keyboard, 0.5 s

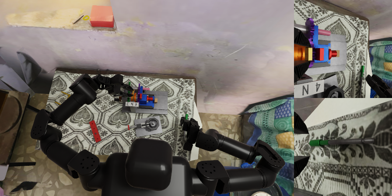R 271 1173 247, 9 85 51, -98 -1 19, 40. L -86 1064 387, 72 70 -3, -5 1 -100, 24. Camera 1243, 1 95 32, 100 -1 0

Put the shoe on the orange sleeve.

L> f1 s1 x24
